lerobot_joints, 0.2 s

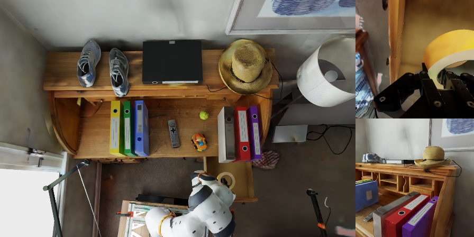R joints -56 33 11 -155 32 215 -5, 236 -371 177, 9 -41 -91, 96 27 -3, 24. Camera 261 -41 1794, 24 3 -97, 10 -99 0
{"j1.pos": -55.9, "j2.pos": 32.6, "j3.pos": 10.9, "j4.pos": -155.3, "j5.pos": 31.5, "j6.pos": 214.5, "j7.pos": -4.8, "grip.pos": 27}

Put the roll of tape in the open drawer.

{"j1.pos": -55.7, "j2.pos": 46.3, "j3.pos": 12.0, "j4.pos": -146.7, "j5.pos": 29.0, "j6.pos": 221.5, "j7.pos": -1.8, "grip.pos": 0}
